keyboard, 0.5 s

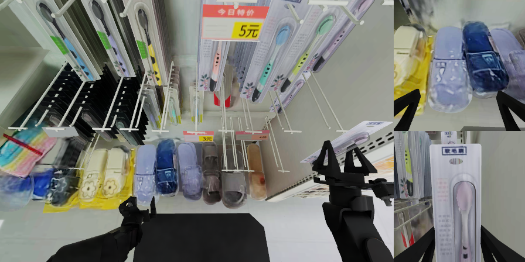R 344 380 180, 3 -34 94, 100 1 -3, 55. L -242 834 131, -1 53 85, 100 0 1, 99. Base. Camera 1056, 0 86 50, 100 0 0

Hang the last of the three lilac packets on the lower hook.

R> d2 f52 w3 q1 x11 L> x1
